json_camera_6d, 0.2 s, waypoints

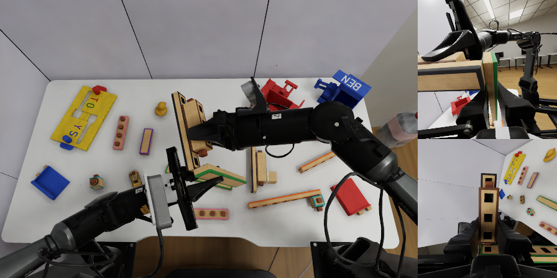R -18 -8 496, -92 8 38, 39 24 89, 31. L 12 70 518, 94 -32 -5, 29 89 -37, 15. Camera 854, -4 -40 -92
{"right": {"position": [-0.018, -0.008, 0.496], "rotation": [0.016, -0.967, 0.253, 0.389, 0.239, 0.890], "gripper": 0.031}, "left": {"position": [0.012, 0.070, 0.518], "rotation": [-0.159, -0.334, -0.929, 0.286, 0.885, -0.367], "gripper": 0.015}}

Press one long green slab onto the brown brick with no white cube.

{"right": {"position": [-0.025, -0.016, 0.502], "rotation": [-0.004, -0.967, 0.253, 0.400, 0.231, 0.887], "gripper": 0.000}, "left": {"position": [0.014, 0.073, 0.517], "rotation": [-0.158, -0.328, -0.931, 0.276, 0.891, -0.360], "gripper": 0.000}}
